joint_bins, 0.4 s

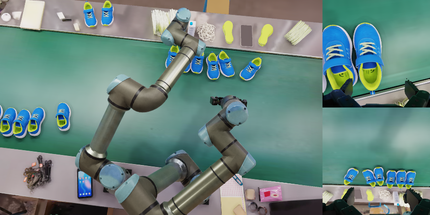R joints 45 -128 109 -96 -71 -41, 371 -270 437, 50 -2 -86, -1 100 -3, 88. L joints 64 -35 41 -95 -83 -15, 818 -1 97, 3 13 -99, 19 97 14, 88. Camera -132 -39 1714, 32 4 -95, 12 -99 0

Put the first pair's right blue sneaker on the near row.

128 128 128 128 128 128 255 128 129 129 127 128 128 255
